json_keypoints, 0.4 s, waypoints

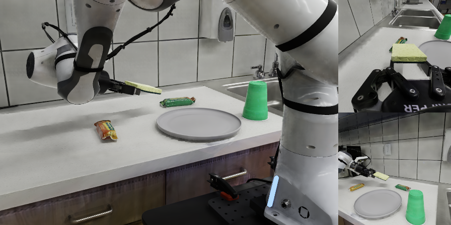R 594 150 99, 27 -90 -36, -96 -29 1, 64. Camera -455 546 402, 84 -43 -32, -45 -89 0
{"arm": {"points": [562.0, 257.2, 141.8, 634.3, 161.9, 98.8, 554.1, 137.6, 99.3]}}

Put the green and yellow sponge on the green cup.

{"arm": {"points": [490.0, 116.9, 165.1, 533.4, 4.4, 147.0, 490.9, -3.8, 148.1]}}
